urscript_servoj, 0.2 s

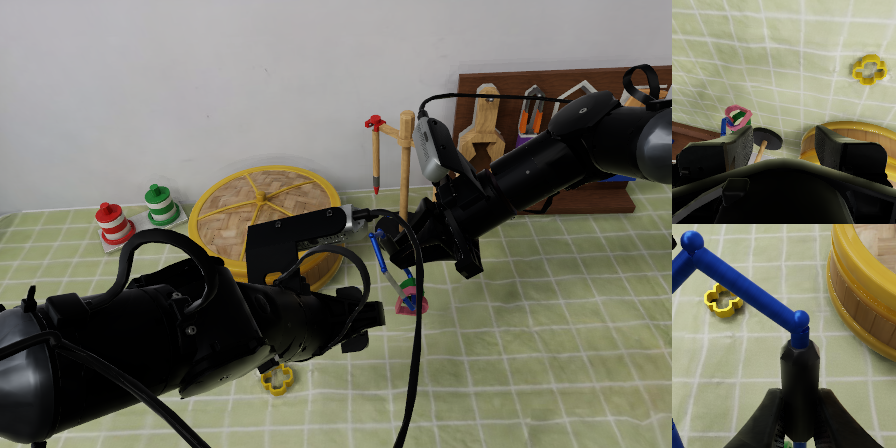R joints 13 118 -86 59 64 -101, 384 -30 132, -4 78 -63, 100 2 -3, 12. L joints -44 86 -51 25 25 -67, 291 52 133, 53 -28 -80, 8 96 -28, 56. Camera 18 20 539, 71 4 -70, -1 -100 -7
servoj([0.2327, 2.0585, -1.4948, 1.0320, 1.1123, -1.7635]) # right
rq_move(223) # right
servoj([-0.7709, 1.5043, -0.8884, 0.4442, 0.4365, -1.1739]) # left
rq_move(112) # left

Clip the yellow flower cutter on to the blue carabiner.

rq_move(255) # right
servoj([-0.7257, 1.5185, -0.8566, 0.5500, 0.5077, -1.2618]) # left
rq_move(111) # left
